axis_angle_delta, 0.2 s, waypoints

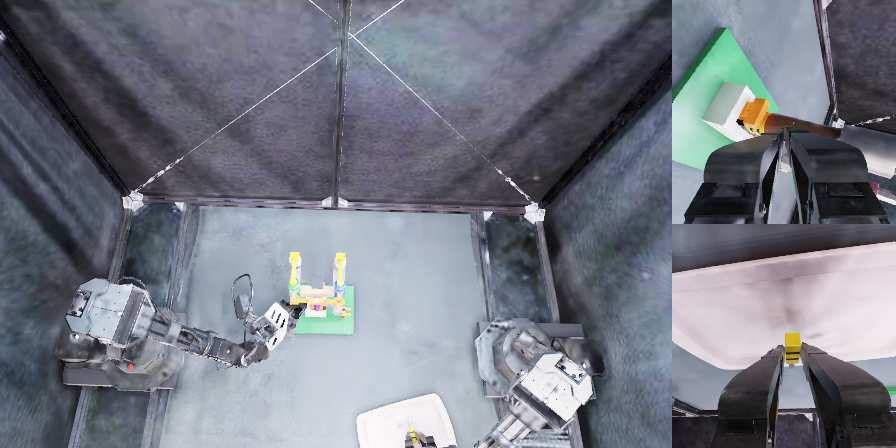R -188 -199 33, 49 7 -87, -15 99 -1, 10. L 99 77 102, 68 -55 -48, 38 -30 88, 0. Camera -214 17 1256, 43 -1 -90, 2 -100 3

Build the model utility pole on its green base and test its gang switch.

right position: -0.3 0.2 2.4; rotation: 0.56 0.80 -0.22 1.0; gripper: 0.0
left position: 0.0 0.0 0.0
